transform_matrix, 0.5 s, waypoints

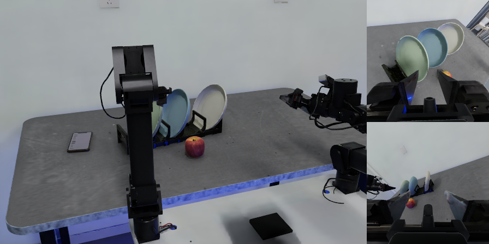R 227 -240 207, 93 35 -13, 26 -86 -44, 90. L 396 172 183, 54 -50 -67, -50 -84 23, 48. Camera -668 433 598, 87 -30 -40, -32 -95 0
right matrix: 0.262 0.260 0.929 0.227 -0.381 -0.857 0.348 -0.240 0.887 -0.445 -0.126 0.207; gripper: 0.090
left matrix: 0.679 -0.496 0.541 0.396 -0.211 -0.838 -0.504 0.172 0.703 0.228 -0.674 0.183; gripper: 0.048

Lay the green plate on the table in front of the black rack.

left matrix: 0.712 -0.518 0.475 0.406 -0.275 -0.828 -0.489 0.168 0.646 0.217 -0.731 0.176; gripper: 0.047
